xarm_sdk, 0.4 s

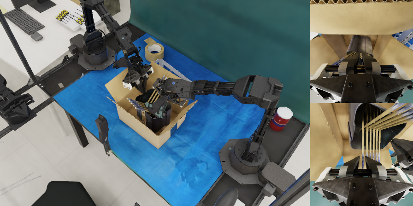R -17 -71 162, 38 29 -87, -16 95 25, 15. L -65 50 143, -4 -33 -94, 100 2 -5, 0. Camera -617 -523 1074, 46 41 -79, 67 -74 0
right.set_servo_cartesian([-16.6, -71.0, 161.6, 163.9, 24.4, -177.4])
right.set_gripper_position(225)
left.set_servo_cartesian([-65.2, 49.8, 143.0, -176.8, 19.1, 92.0])
left.set_gripper_position(0)

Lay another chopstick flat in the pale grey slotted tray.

right.set_servo_cartesian([-16.6, -71.1, 161.1, 163.9, 24.4, -177.5])
right.set_gripper_position(0)
left.set_servo_cartesian([-64.0, 52.0, 138.1, -176.9, 17.8, 92.2])
